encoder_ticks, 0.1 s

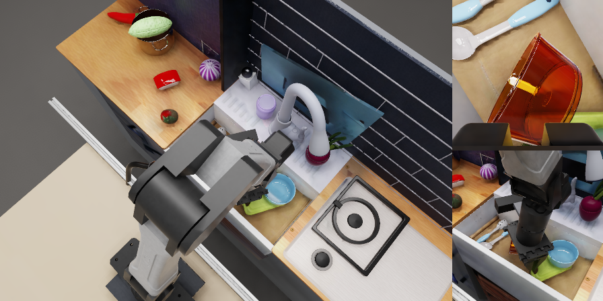R joints 0 114 49 -25 -11 -59, 260 -5 -66, 0 19 -98, 86 -50 -10, 6. Camera 113 -87 762, 24 23 -94, 69 -73 0
2049,3342,2601,1763,1925,1372,6

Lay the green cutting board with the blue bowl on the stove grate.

2037,3302,2589,1761,1922,1394,0
